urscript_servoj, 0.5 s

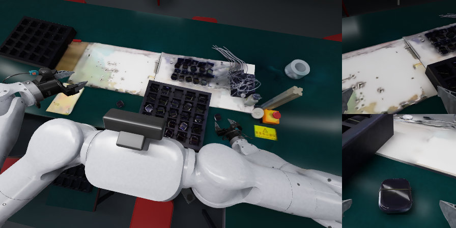R joints -41 2 -32 -103 64 -36 -4, 271 -350 52, 75 33 -57, 40 -91 0, 82. L joints -3 55 6 -128 -64 24 -44, 258 390 333, 76 -34 -55, -40 -92 1, 83. Camera 27 -74 864, 27 5 -96, 20 -98 0
servoj([-0.7167, 0.0366, -0.5661, -1.8021, 1.1148, -0.6231, -0.0766]) # right
rq_move(1) # right
servoj([-0.0493, 0.9580, 0.1009, -2.2385, -1.1102, 0.4167, -0.7760]) # left
rq_move(0) # left

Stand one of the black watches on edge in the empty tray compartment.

servoj([-0.7208, -0.0075, -0.5697, -1.7634, 1.1237, -0.6319, -0.0720]) # right
rq_move(29) # right
